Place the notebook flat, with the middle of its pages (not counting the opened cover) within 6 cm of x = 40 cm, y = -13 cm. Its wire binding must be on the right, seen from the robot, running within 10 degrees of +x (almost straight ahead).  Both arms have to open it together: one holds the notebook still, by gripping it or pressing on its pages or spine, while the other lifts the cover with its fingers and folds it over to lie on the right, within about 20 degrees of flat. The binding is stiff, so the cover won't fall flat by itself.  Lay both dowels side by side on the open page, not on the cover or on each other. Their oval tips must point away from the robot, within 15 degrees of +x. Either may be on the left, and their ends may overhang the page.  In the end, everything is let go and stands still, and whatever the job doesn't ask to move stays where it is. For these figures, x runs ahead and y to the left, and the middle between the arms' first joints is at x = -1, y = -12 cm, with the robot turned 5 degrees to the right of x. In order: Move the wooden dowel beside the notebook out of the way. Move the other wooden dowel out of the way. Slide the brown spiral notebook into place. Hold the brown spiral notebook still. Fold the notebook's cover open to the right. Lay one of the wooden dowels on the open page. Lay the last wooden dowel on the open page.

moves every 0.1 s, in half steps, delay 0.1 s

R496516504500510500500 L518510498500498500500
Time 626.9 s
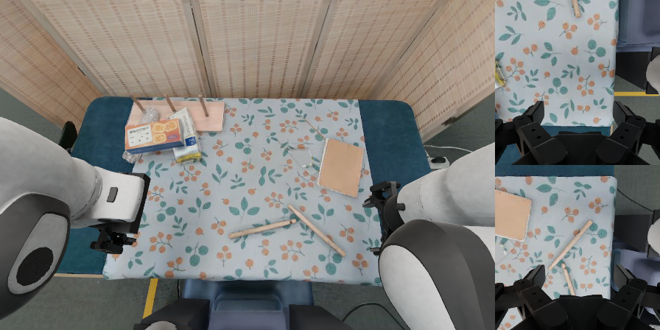C567 R563624261499600498494498400085e557538145 L437624268500600499494499400085e432538151

R492532508500522500500 L536518498500494500500
R484558512500538500489 L564534496500490500493
R478582516500548500489 L588548494500486498493
R474608518500560500482 L612566492500482498488
R472622522498568500491 L626576492500480498495
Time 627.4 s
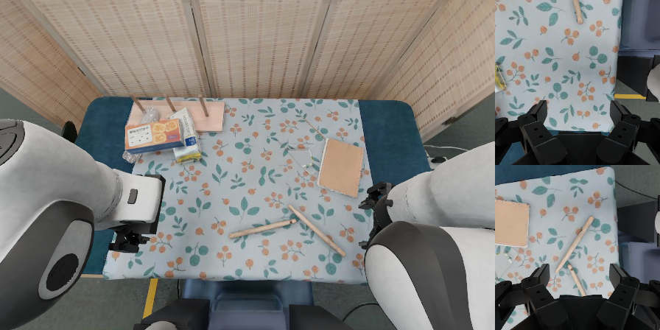C567 R561631264499600500473500404073e556536149 L447627267499600500499500400077e432538152

R472624520498570500485 L634584492498478498489
R474620520498570500492 L638586492498478498494
R476604518498562500488 L638588492496478496488
R480592518498554500495 L638588492496478496494
R486562512498536502495 L630584494496478496490
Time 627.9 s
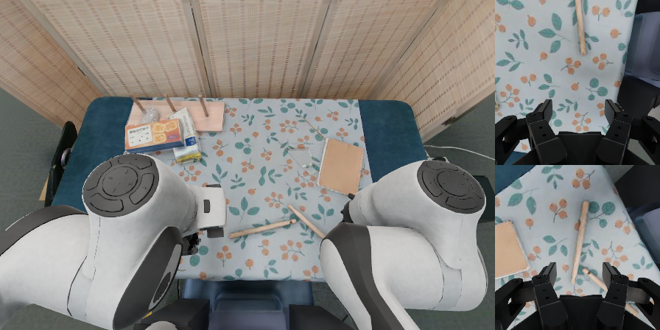C567 R556649267501600501440501420055e553532159 L469639266499600502509502400063e434535158

R492540506498522502500 L624578494494478496495
R496522502498512502500 L608566496494480496493
R498510502500508502500 L598556498494482496500
R498506502 L570538502494488496500
R496506502 L544526502494492496500
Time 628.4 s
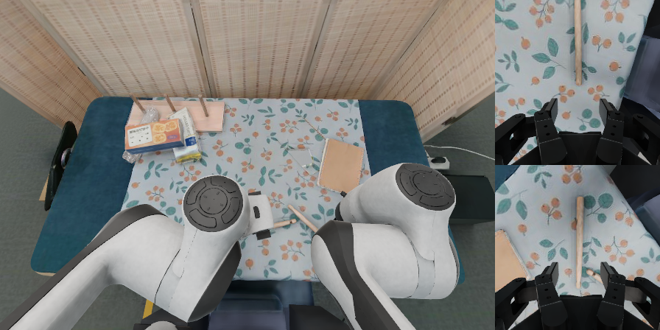C567 R555654268500600500431500428053e552531166 L489651264498600502520502402053e439531171

R498508500 L524516502494494496500
R498508500 L514510502496494496500
R500508498 L512508500498494496500
R500506498 L510508500498494496500
R500504498 L510508500
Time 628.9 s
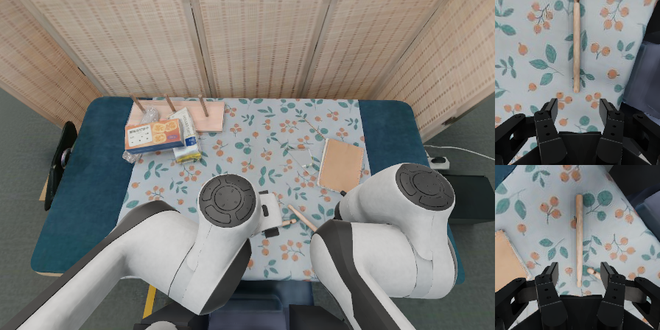C567 R555655268500600500430500429053e552531167 L491652265499600501521501402053e440531175

L508508500
L506506500
L504504500
hold
hold
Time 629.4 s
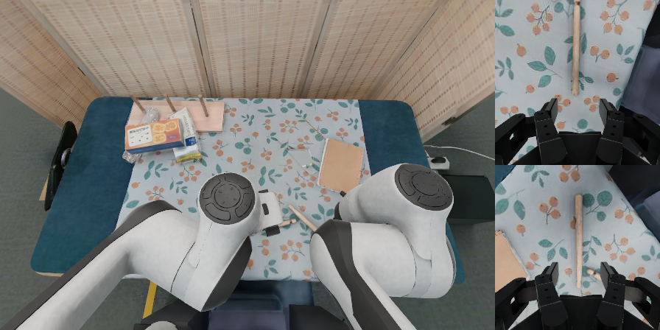C567 R555655268500600500430500429053e552531167 L492653265500600500523500403053e441531176

hold
hold
R500520500
R500542498
R498574498
R498598496
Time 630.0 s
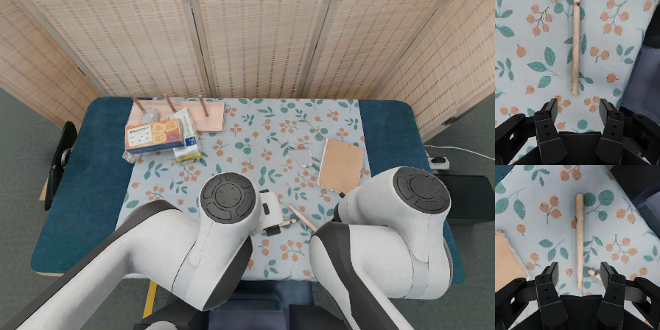C567 R555658268500600501430501429053e552531169 L492653265500600500523500403053e441531176

R496612496
R496616498
R498604500
R500590504
R502570506
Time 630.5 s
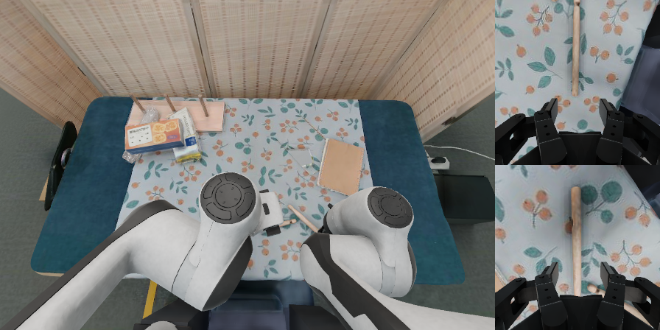C567 R554678267499600501429500429053e555530188 L492653265500600500523500403053e441531176

R502558508
R502546510
R500540512
R500532512
R500526514
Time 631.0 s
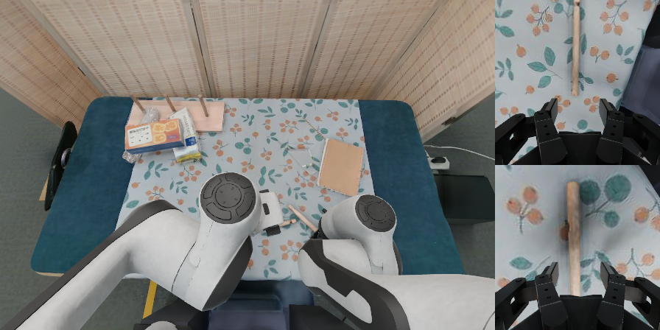C567 R554686266499600501429500430053e557532199 L492653265500600500523500403053e441531176

R502522514
R504520514
R504520514
R506520514
R506516514
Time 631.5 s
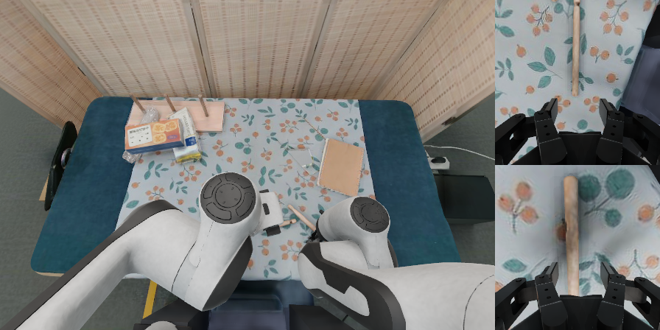C567 R554690266499600501429500429053e558533204 L492653265500600500523500403053e441531176

R508512514
R508508514
R508506512
R508504512
R508504512
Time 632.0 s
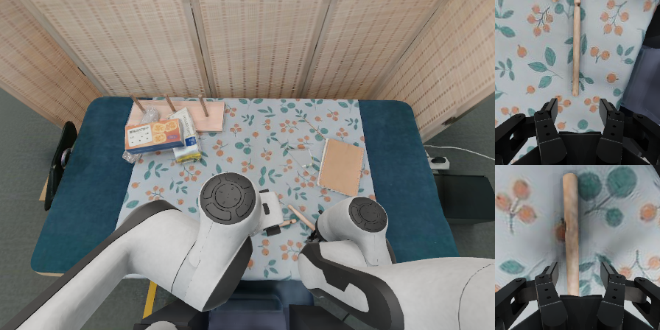C567 R554691266499600500429500429053e559534206 L492653265500600500523500403053e441531176

R506504510
R504504508
R500504504
hold
hold
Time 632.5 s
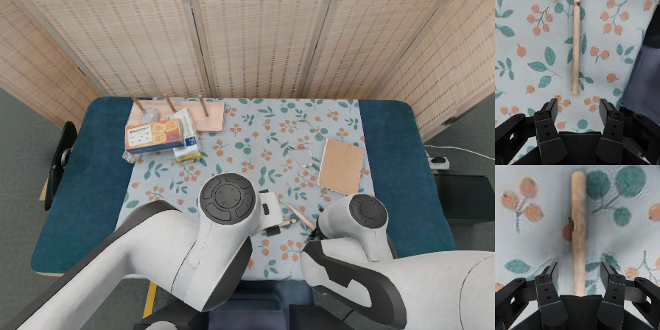C567 R555691268500600500430500429053e560534208 L492653265500600500523500403053e441531176

R498498498
R498496498
R498496498
R498496498
R500496498
R500496498
R502496498
R502496498
R502496498
R502496498
R502496498
R502496498
R500496500
R500496500
hold
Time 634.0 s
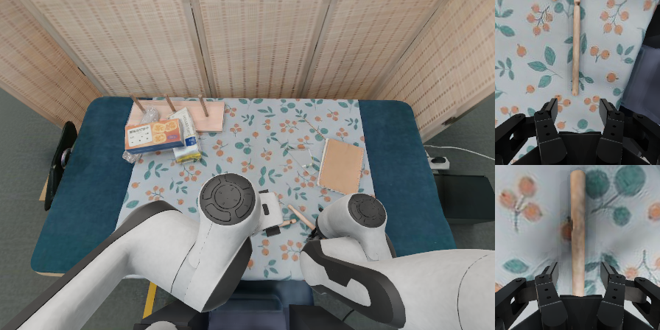C567 R555692268500600500430500429053e560535208 L492653265500600500523500403053e441531176

hold
hold
hold
hold
R500502496500500500460
R500502496500500500460
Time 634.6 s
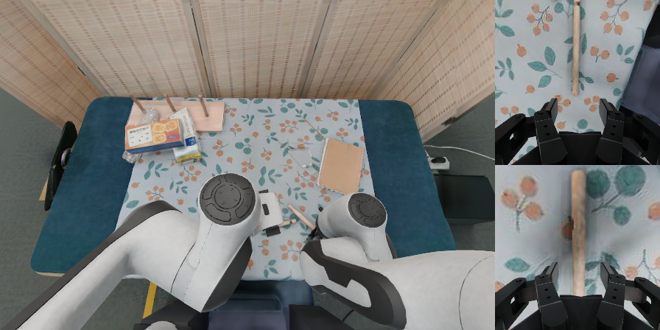C567 R555691268500600500430500429052e560534208 L492653265500600500523500403053e441531176

R500502496500500500460
R500502496500500500464
R500500498500500500479
R500502498500500500484
R500500500500500500484
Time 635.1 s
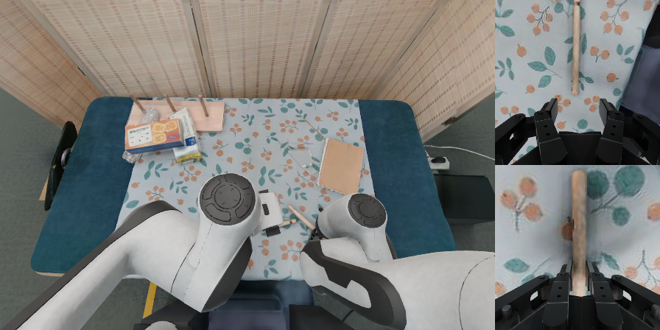C567 R555691268500600500430500429016e559534205 L492653265500600500523500403053e441531176

R500500500500500500484
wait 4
R500480500
R500458500
R510434498
R520412498
R554422492
R584440486
R616466478 L514516504
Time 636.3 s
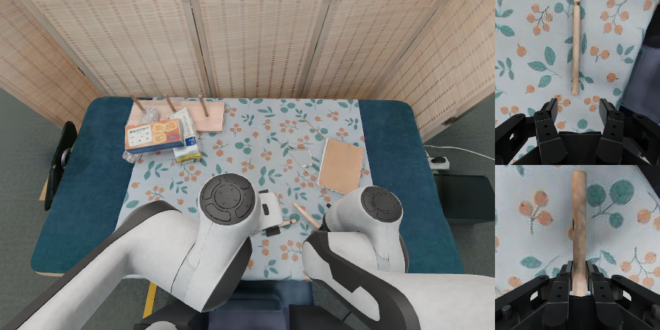C567 R560680267500600500429500430016e558531195 L492653265500600500523500403053e441531176

R636486474 L526534508
R632498476 L544562514
R622502480 L560586522500502500500
R596512488 L570606528
R578520492498494500490 L578614532
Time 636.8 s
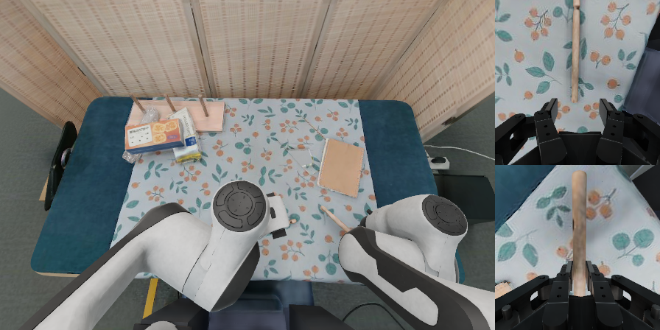C567 R580678263500600500428500431016e560530190 L496658265499600502523502403053e443531182

R554536500498492498490 L576608534494504498500
R540550504498492498490 L572600532494504496500
R528556510500492500490 L558588530494502496500
R522558512500494500490 L544578524
R518550514500494500490 L530572520
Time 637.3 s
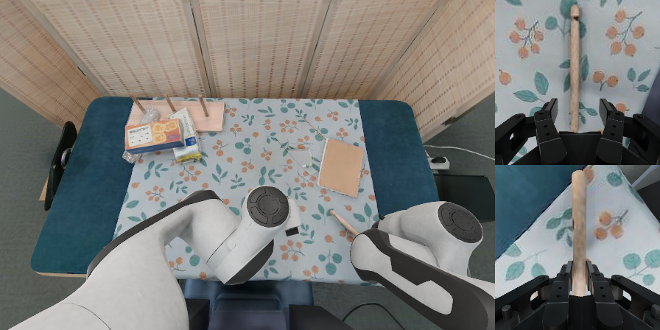C567 R587682260500600500428500430016e563531193 L505674267499600500521501402053e448533204

R518542516 L520568518
R518534518 L516566516
R518530518 L516566514
R518528518 L518558510
R518528518 L520550508
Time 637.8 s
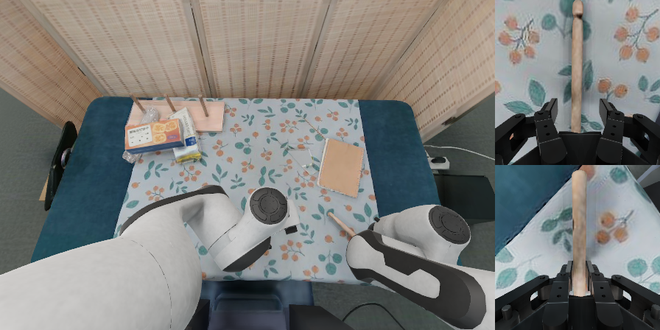C567 R587688260500600500428500430016e566532200 L506684268499600500522500402053e449537216

R518524518 L518542508
R518522518 L518536510
R518518518 L516536510
R518516516 L516536510
R518514516 L514532510
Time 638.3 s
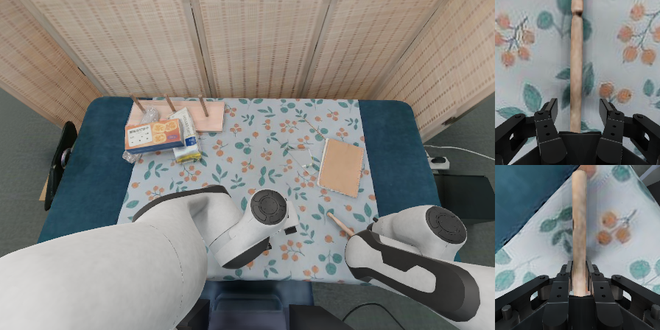C567 R587689260500600500428499430016e567533203 L507688268499600499522499403053e450539220

R518514516 L514528510
R516514514 L514524510
R512512510 L514522510
R506508506 L514522508
L514520506
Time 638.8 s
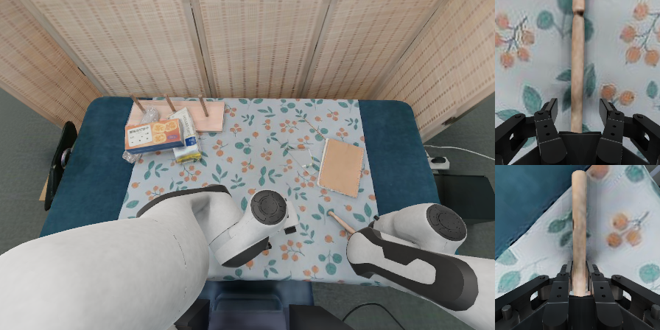C567 R590691262500600500430500429016e568534205 L507689269499600500522500402053e451539222

L510516504
R496498498 L506510502
R496498498
R496498498 L498496502
R496498498 L498494502
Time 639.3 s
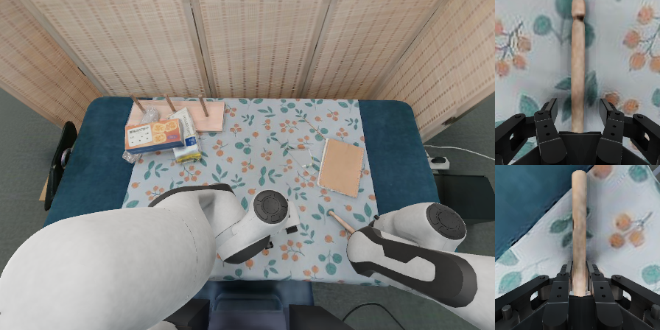C567 R590691262500600500430500429016e569534206 L509692269500600499521499402053e452542225

R496498498 L498492500
R496498498 L496494500
R496498498 L496494498
R496498498 L496494498
R496498498 L496494498
R496498498 L496494498
R498498498 L496494498
L496494498
L496496496
L496498494
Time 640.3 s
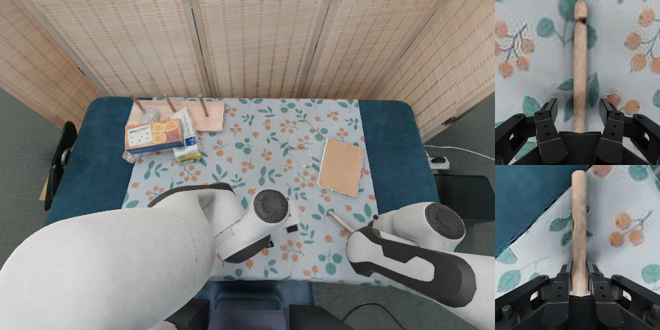C567 R590691262500600500430500428016e568534206 L509691270500600500521500402053e452541225

L496500494
L496500494
L498500496
hold
hold
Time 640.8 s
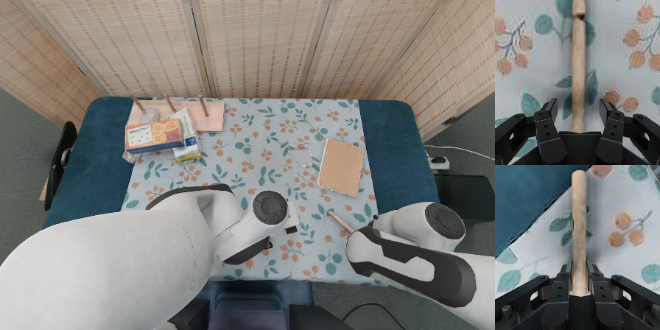C567 R590691262500600500430500428016e568534206 L508691269500600500521500402053e452541224

R500498498500502500514 L502500500500500500460
R500498498500502500513 L502500500500500500460
R500498498500502500513 L502500500500500500460
R500498500500500500505 L502500500500500500466
R500496502 L502500500500500500482
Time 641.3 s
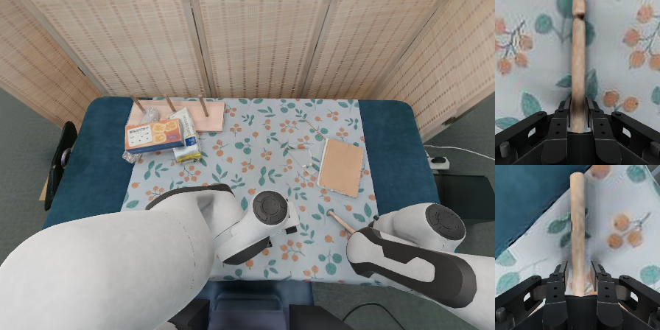C567 R590691262500600500430500428029e569534206 L508691269500600500521500402017e452541224

R500496504 L502500500500500500484
R500496504 L502500502500500500484
R498496504 L502500502500500500484
hold
hold
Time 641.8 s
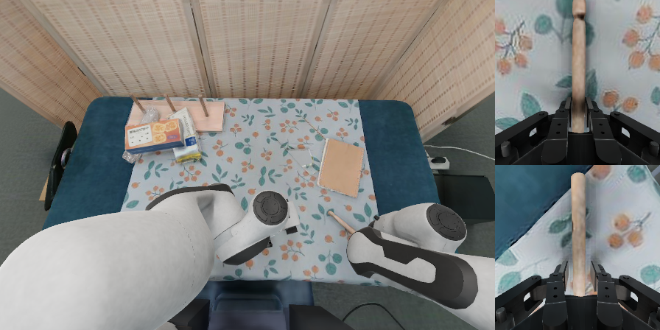C567 R590691262500600500430500428029e568534205 L508691269500600500521500402016e452541224

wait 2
R498482500 L500480502
R498462500 L500460502
R498432500 L492436502
R498406502 L480416502
R498392532500494500507 L442426502500500500490
R498388558502488500507 L406444500500498500490
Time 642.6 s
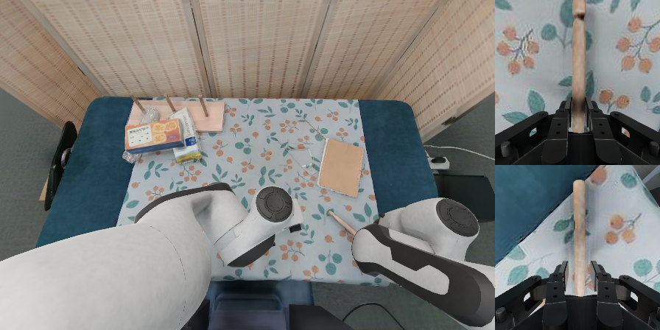C567 R590681263500600499430499428030e565532196 L509682270500600500522500403016e450537217

R498406596502482500515 L368470496500496500490
R498428622500476502509 L348490494500494500490
R500448638498472502517 L338498492500494500490
R502464646496470504510 L336500496502492498490
R504474650494470504518 L338498498502492496490
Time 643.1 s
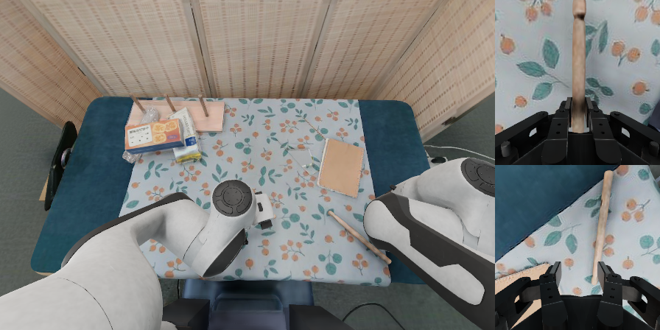C567 R590664279502600502439503421050e561530189 L487678270499600498526499404016e445532205

R506482654494470504510 L340498500504492496490
R506484656494470504518 L342496500504494498490
R508484658494470504509 L344496500504494498490
R508484648494472502515 L352496498504492498490
R508486640494474502508 L358498498504492496490
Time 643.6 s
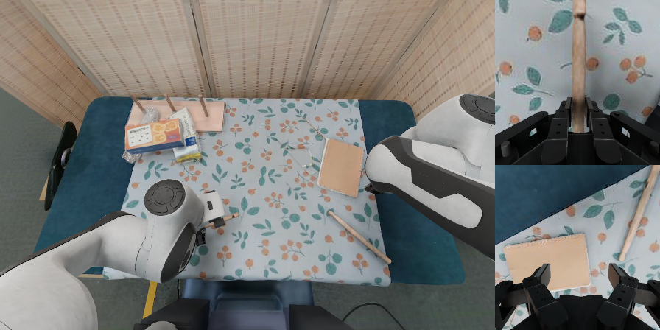C567 R590654306501600502454502411074e564533203 L455678270498600498533499406016e440530197

R508492622494476502511 L376500498504494496490
R510496608494478502505 L388502498504496496490
R510506576494484500505 L412514500
R510514548494490500500 L430524500504498498490
R508520528496492500500 L452536500
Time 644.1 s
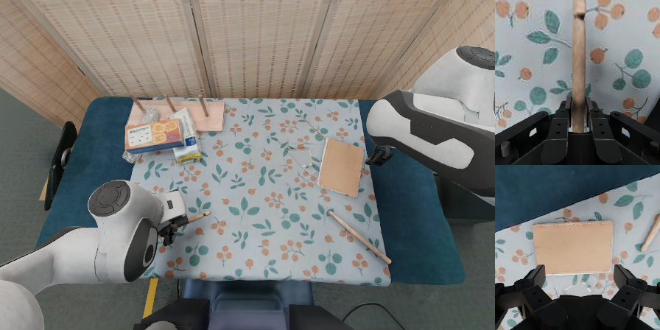C567 R590649321500600502463502407085e567537213 L437678270500600499537499407016e437530196

R506520516496494500500 L466550498
R506518512496494500500 L478556500
R506518514496494500500 L484558500
R506516514 L488550502
R506514512 L488544504
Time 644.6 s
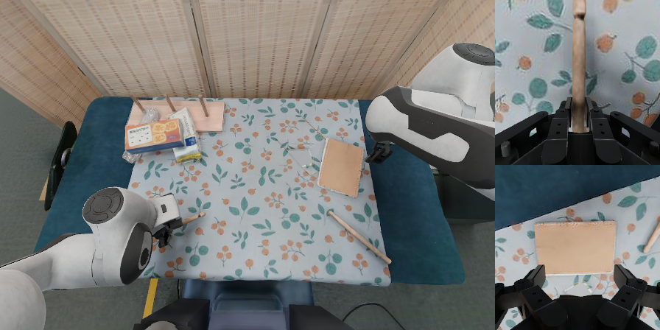C567 R591651323500600500465500406085e568538216 L433684270500600500538500407016e435531201

R504510508 L488536506
R502502502 L488532508
L490530508
R500494496 L490530510
R500494496 L490528510
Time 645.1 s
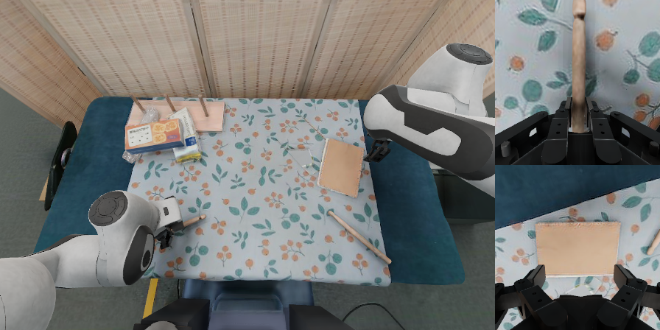C567 R591653324500600499466499406085e568540219 L433687269500600500537500407016e434532206

R500494494 L490524510
R500496494 L490520510
R500496494 L490518510
R500496494 L490516510
R500496494 L490516510
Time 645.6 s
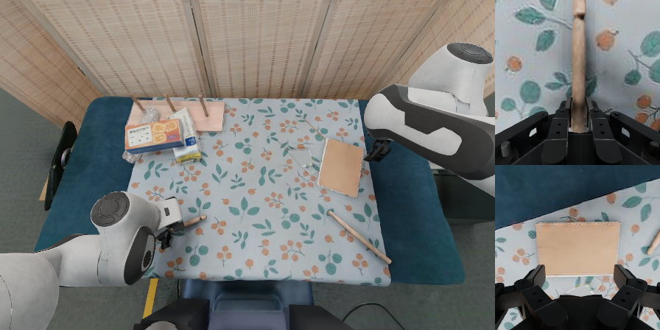C567 R591653325500600499466499406085e568540218 L433689269500600500537500407016e433532208

R498496494 L490514510
R498498494 L494512506
R498500494 L498508504
R498502494
R500504496
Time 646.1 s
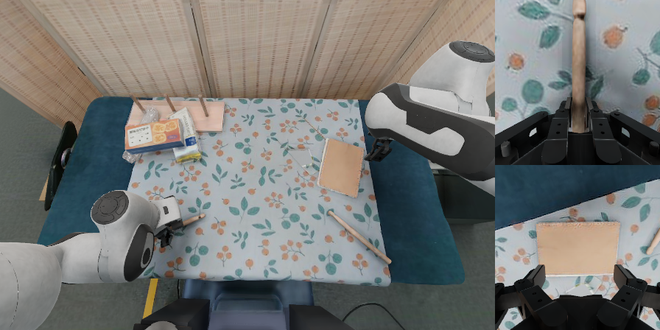C567 R591652324500600500466499406085e568540218 L432691270500600500537499407016e432533212

L500494500
L500494498
L500494498
L500494498
L500494498
L500494498
L500494498
L500494498
L500494498
L500496498
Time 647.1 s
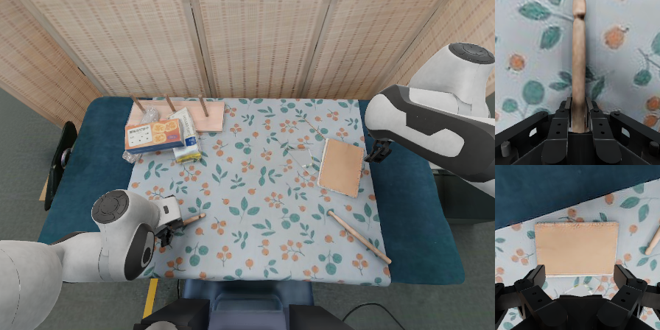C567 R591652324500600499466499406085e568539218 L432691271500600500537500407016e432534212

L500498496
L500498494
L500500492
L500500494
L500500496
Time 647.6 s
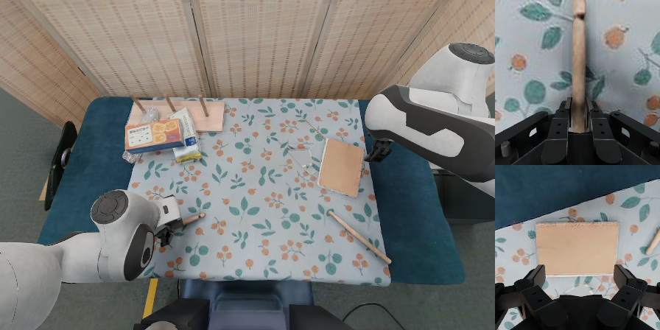C567 R591652324500600500466500406085e568539218 L431691271500600500537500407016e432533212

hold
hold
hold
R510516502 L500500500500500500514
R522532502 L500500500500500500513
R538558504 L500500500500500500513
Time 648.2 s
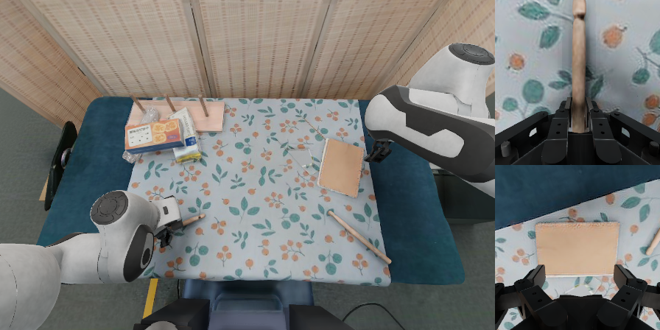C567 R592653324500600500466500406085e569540219 L431691270500600500537500407025e432533211

R552580506
R564598512
R570610514
R570614518
R570612520
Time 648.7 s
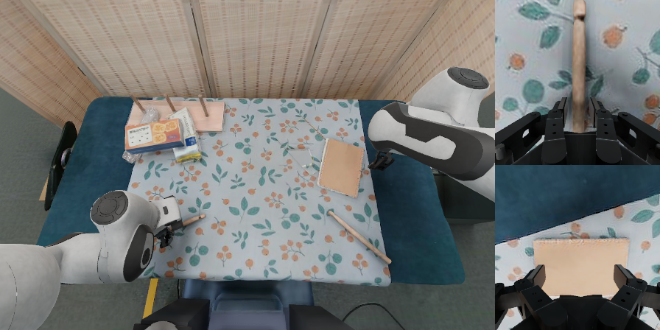C567 R602668322500600500465500406085e573544224 L431691270500600500537500407029e432533211

R564600524 L502480500
R560590528 L502460500
R548576528 L502428502
R536564528 L506404506
R524556526 L532396528504510494493
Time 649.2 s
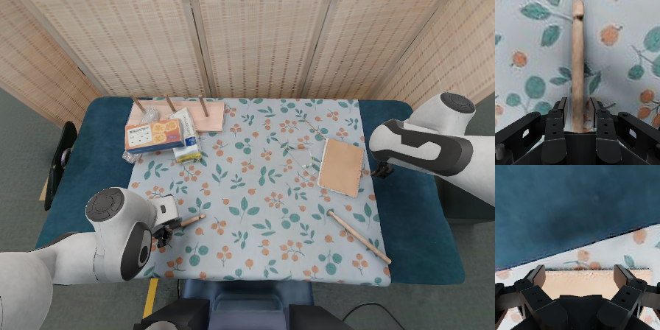C567 R611684323500600500465500406085e579552232 L431684270500600498536498407029e434532204

R518552522 L556400552506520488493
R512546520 L584424578506530482485
R512542518 L600450598506534478491
R510534518 L600474604504536478484
R510530518 L594492604502534478492
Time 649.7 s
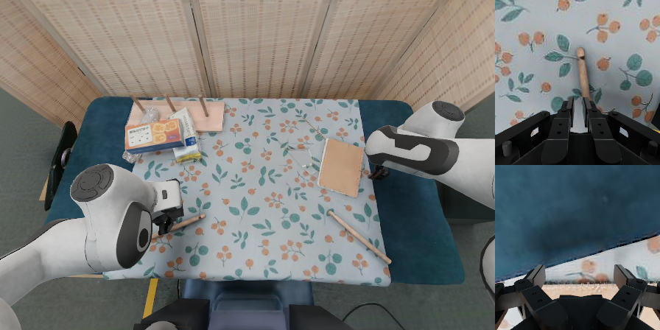C567 R612690323499600500466500406085e581556236 L442669279507600502521501402012e437530191

R512526518 L580504594498530480488
R510526518 L570512586496524482500
R510526516 L546518564496514486500
R510528516 L526520544496506490500
R510524516 L514522528496502494500
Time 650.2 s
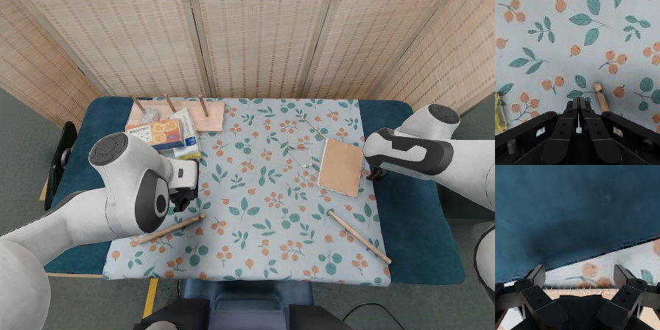C567 R612693324499600500466500406085e581557237 L455665292517599502503502400002e437531199

R510520516 L508518518496500496500
R512516516 L506516516
R512512516 L506514516
R510512516 L506514516
R506510510 L506512512
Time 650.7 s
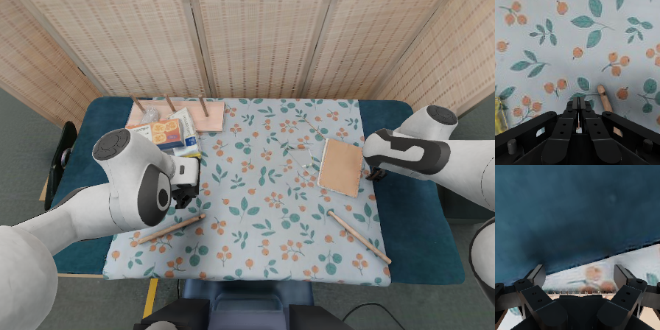C567 R613694325500600500466500406085e582559238 L455667294518598501502501400002e437531203

R500506506 L504508508
L502504504
R496498498
R496498496 L500496498
R498498494 L500494496
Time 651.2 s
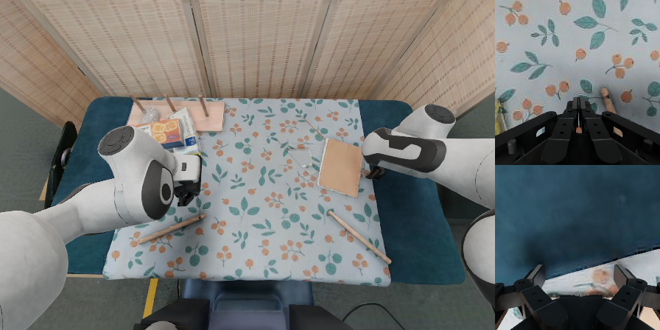C567 R614696326500600500466500406085e582561240 L456669295519598500502499400002e437532206

R498498494 L500494496
R498498496 L498494496
R498498496 L498494496
R498498496 L498494496
R498498496 L498494496
R498498496 L498496496
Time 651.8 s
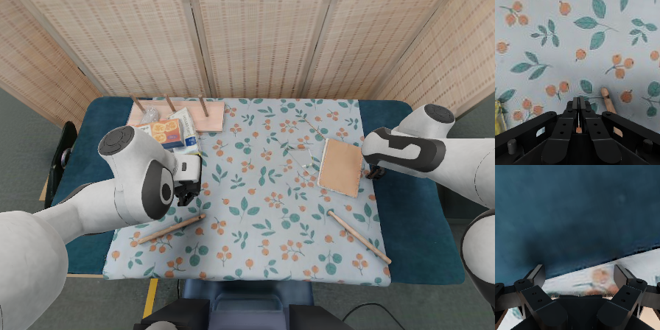C567 R614696326500600500466500406085e582561240 L456668295519598500502499400002e437532206

R498498496 L498496496
R498498496 L498498494
R498498496 L498500494
R498498496 L498502494
R498498496 L498502496
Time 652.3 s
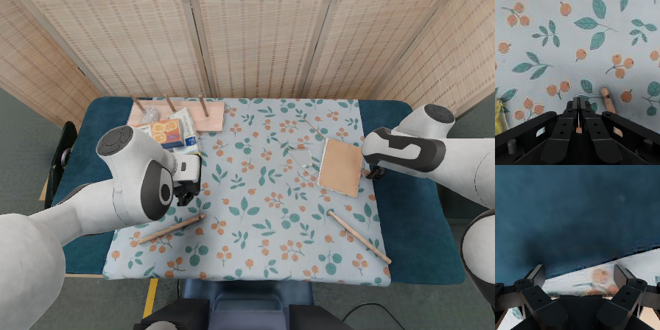C567 R614696326500600500466500406085e582561240 L456668295519598500502500400002e437532205

R498498496
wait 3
R490500502
R482502506
R472504510
R466504512
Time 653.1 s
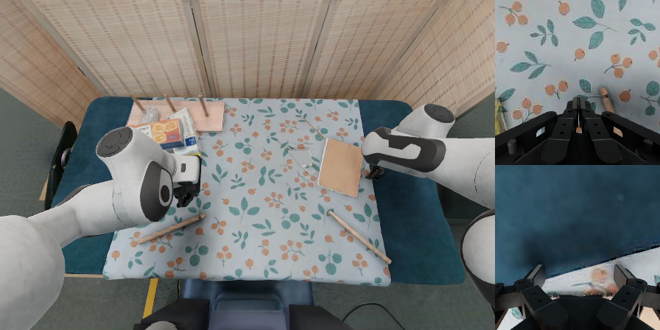C567 R613696326500600499466499406085e581560240 L456668295519598500502500400002e437532205

R460508518502498500500
R458512522502494500500
R456514528502486500500
R454510534502482500500
R450512540502478500500
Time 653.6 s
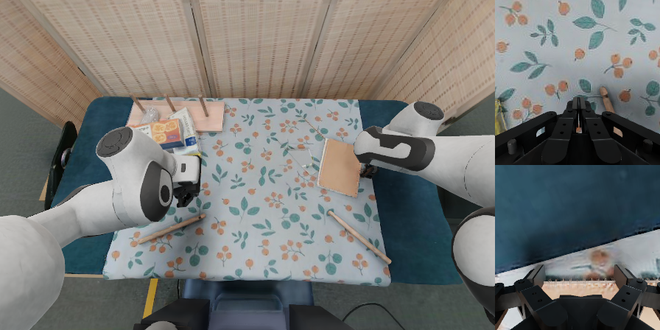C567 R606696328500600499469499405085e579560241 L456668295519598500502500400002e437532205

R448510544502474500500
R448512546502472500500
R450516546502470500500
R450518546502470500500
R450520544502470500500
